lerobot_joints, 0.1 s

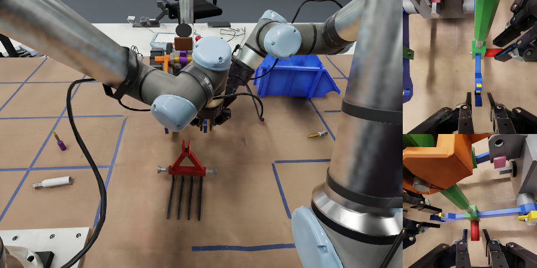R joints 92 -68 110 -119 -59 -87, 487 -87 74, -22 52 -82, 97 0 -26, 25. L joints -128 -112 -118 -25 103 -36, 407 -49 70, 35 0 -94, 0 -100 0, 25. Camera -127 -1 562, 71 -5 -70, -5 -100 1
{"right_j1.pos": 91.9, "right_j2.pos": -68.2, "right_j3.pos": 110.0, "right_j4.pos": -118.8, "right_j5.pos": -58.8, "right_j6.pos": -87.4, "right_grip.pos": 29, "left_j1.pos": -128.4, "left_j2.pos": -111.5, "left_j3.pos": -117.8, "left_j4.pos": -24.7, "left_j5.pos": 102.7, "left_j6.pos": -36.3, "left_grip.pos": 28}

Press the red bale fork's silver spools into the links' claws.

{"right_j1.pos": 91.9, "right_j2.pos": -68.2, "right_j3.pos": 110.0, "right_j4.pos": -118.8, "right_j5.pos": -58.8, "right_j6.pos": -87.4, "right_grip.pos": 28, "left_j1.pos": -128.4, "left_j2.pos": -109.1, "left_j3.pos": -118.2, "left_j4.pos": -26.6, "left_j5.pos": 102.5, "left_j6.pos": -35.7, "left_grip.pos": 28}
